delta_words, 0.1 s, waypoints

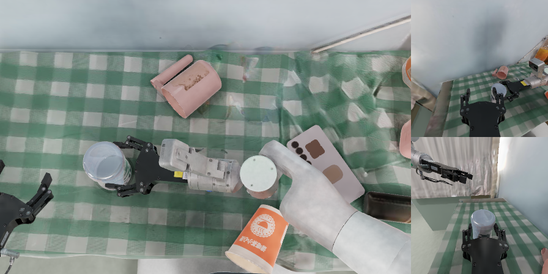R -156 847 171, -98 18 12, 12 0 99, 67. L -280 725 130, 26 30 92, 96 1 -27, 70. Camera 928, 0 97 26, 100 0 0

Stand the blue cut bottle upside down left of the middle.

R right 0 tipaway 0 open 3
